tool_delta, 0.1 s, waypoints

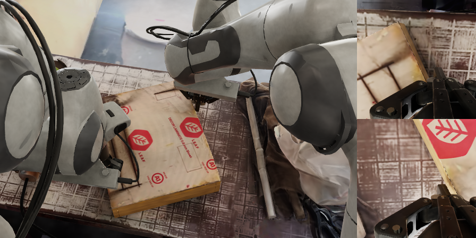R 49 923 654, -9 99 -9, -97 -6 22, 0. L -183 923 447, 0 100 -7, -99 1 15, 0. Camera 965, 0 83 55, 100 0 0

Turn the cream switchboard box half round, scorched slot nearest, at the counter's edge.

R480555512504504499500 L528450497498503499500
